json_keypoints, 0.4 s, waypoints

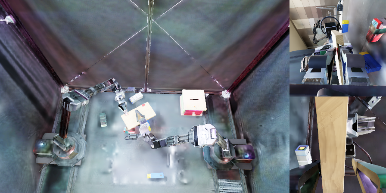R 203 58 150, 85 52 0, 0 0 100, 49. L 196 120 154, -86 -47 -19, 21 1 -98, 6. Camera -226 22 1221, 45 -1 -89, 2 -100 2
{"right": {"points": [100.4, -4.9, 149.8, 202.9, 57.4, 115.3, 202.9, 57.7, 183.8]}, "left": {"points": [299.5, 175.6, 176.8, 198.6, 119.7, 141.3, 193.2, 119.5, 166.5]}}

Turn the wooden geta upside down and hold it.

{"right": {"points": [100.6, -5.0, 150.0, 203.0, 57.3, 125.6, 203.0, 57.5, 173.9]}, "left": {"points": [289.9, 173.6, 177.5, 188.3, 117.6, 145.3, 184.0, 117.6, 164.8]}}
